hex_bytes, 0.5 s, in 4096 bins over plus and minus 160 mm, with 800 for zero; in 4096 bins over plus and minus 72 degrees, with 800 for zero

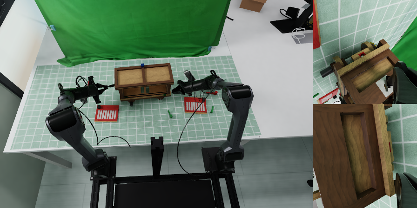R 111 887 571, -81 58 11, 57 82 -8, 0. L -279 821 550, 53 59 61, -25 -58 78, 6. Camera 951, 1 88 48, 100 -1 0

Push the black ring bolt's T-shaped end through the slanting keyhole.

7D37BB8618017FC7FEFFF7AD7E1838800800800FFF
